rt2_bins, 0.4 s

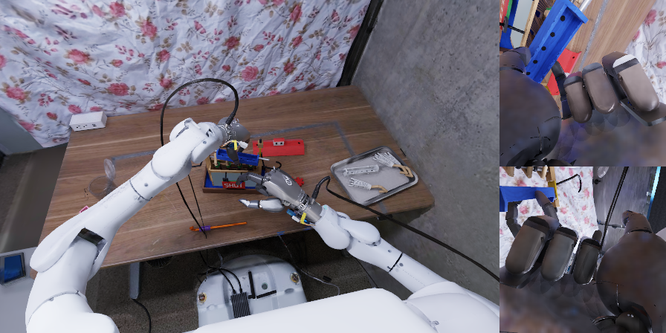R 377 -1 259, 27 88 -38, -82 0 -58, 36, tips -47 -133 237, -47 -181 242, -20 -140 138, -1 -141 133, 16 -150 128. L 533 -12 219, 9 23 -97, 93 -38 0, 27, tips -85 143 213, -84 185 218, -43 153 124, -25 150 119, -9 162 112. Camera 41 38 878, 56 -10 -83, -18 -98 0

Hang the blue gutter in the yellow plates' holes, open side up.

0 128 128 128 128 128 128 160 128 128 128 128 128 128 128 128 128 128 128 128 128 128 128 134 127 123 126 126 129 255 128 128 128 128 128 128 128 128 128 128 128 128 128 128 128
